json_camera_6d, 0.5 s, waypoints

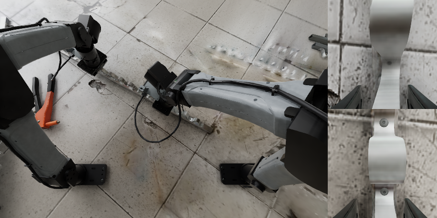R -11 -20 560, -25 15 95, 48 -83 26, 43. L -307 -182 616, -25 14 96, 50 -83 25, 43. Camera 547, -1 -30 -95
{"right": {"position": [-0.011, -0.020, 0.560], "rotation": [-0.838, -0.528, -0.137, 0.484, -0.835, 0.263], "gripper": 0.043}, "left": {"position": [-0.307, -0.182, 0.616], "rotation": [-0.828, -0.543, -0.142, 0.501, -0.829, 0.250], "gripper": 0.043}}

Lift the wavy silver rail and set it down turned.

{"right": {"position": [-0.010, -0.021, 0.559], "rotation": [-0.837, -0.530, -0.136, 0.486, -0.834, 0.261], "gripper": 0.013}, "left": {"position": [-0.307, -0.183, 0.616], "rotation": [-0.827, -0.544, -0.141, 0.503, -0.828, 0.249], "gripper": 0.013}}
